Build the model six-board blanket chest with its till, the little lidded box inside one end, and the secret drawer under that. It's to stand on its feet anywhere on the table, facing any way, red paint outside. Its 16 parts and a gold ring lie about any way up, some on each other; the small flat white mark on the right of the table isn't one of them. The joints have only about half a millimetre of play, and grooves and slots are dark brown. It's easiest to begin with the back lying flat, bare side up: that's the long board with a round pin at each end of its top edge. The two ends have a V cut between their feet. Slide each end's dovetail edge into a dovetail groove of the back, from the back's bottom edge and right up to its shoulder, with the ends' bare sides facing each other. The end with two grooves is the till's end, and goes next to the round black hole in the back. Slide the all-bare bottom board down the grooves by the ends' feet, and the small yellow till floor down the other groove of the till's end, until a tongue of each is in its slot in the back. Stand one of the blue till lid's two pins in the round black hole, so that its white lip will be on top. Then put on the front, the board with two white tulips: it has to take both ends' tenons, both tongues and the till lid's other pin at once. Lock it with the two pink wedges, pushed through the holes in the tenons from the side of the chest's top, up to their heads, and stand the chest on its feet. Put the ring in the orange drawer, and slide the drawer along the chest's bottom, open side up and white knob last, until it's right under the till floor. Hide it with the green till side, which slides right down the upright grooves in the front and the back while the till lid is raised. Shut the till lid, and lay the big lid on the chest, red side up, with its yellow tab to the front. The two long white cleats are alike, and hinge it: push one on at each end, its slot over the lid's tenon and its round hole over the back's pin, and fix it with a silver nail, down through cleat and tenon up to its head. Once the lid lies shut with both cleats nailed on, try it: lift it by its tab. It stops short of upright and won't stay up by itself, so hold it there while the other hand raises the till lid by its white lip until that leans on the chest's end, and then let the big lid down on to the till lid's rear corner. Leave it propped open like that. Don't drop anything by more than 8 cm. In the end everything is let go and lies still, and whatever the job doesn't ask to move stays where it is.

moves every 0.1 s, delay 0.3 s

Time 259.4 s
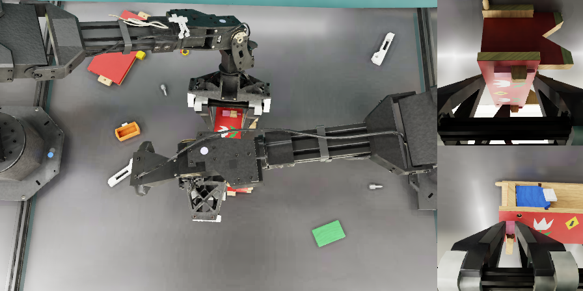C576 R499686276515599500505499600008 L504688304496587450600500492053

R502501501 L499502500
R502501501
R502501502 L499502500
R502501502
R501501501
hold
R501500502500500500514 L499501500500501501514
R501501501500500500505 L499502500
R500500501500500500507 L500501501500501500507
R496500501 L501497501500499499500
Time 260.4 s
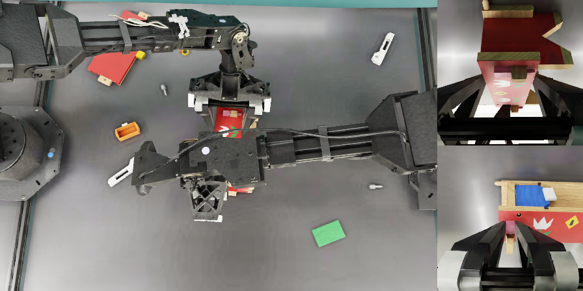C576 R500686276515599500505499600008 L504688304497587450600499493053

R496497501 L501497501
R495494501 L501495501
R493485501 L501485507
R492477501 L501474513
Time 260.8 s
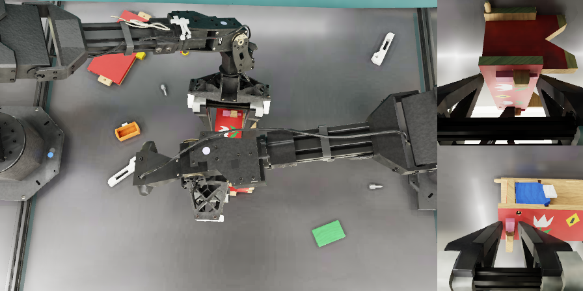C576 R501686276517599500505499600017 L503689304495587450600501491060

R491471501 L503464519
R491468501 L504458525501498497500
R492475501 L504460524501498497500
R493483501 L503465520501498497500
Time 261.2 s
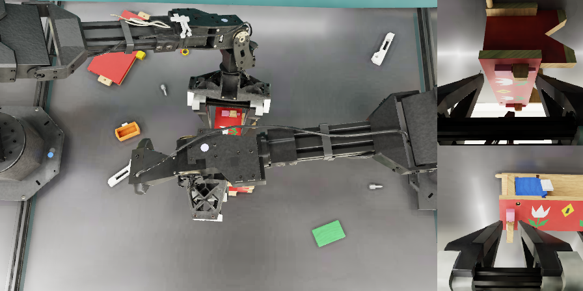C576 R500680276517599500505499600017 L503686304493586449599502490060

R494494501 L502475513502498497500
R495500502 L503482509502498497500
R495503502 L502486507502498497496
R495504502 L503487506501499497500
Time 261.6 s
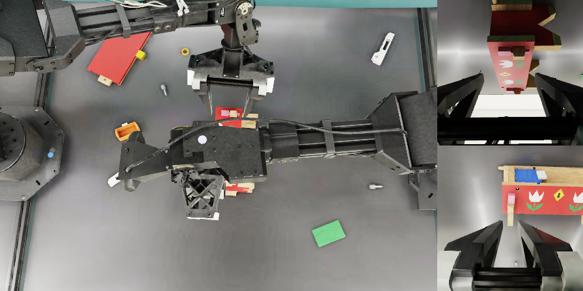C576 R499670276516599500505499600017 L503677310493586449600502490060

R495504501 L503487505501498497500
R495505501 L502488505501498497500
R496503501 L502490504501498497500
R498501501 L501493503
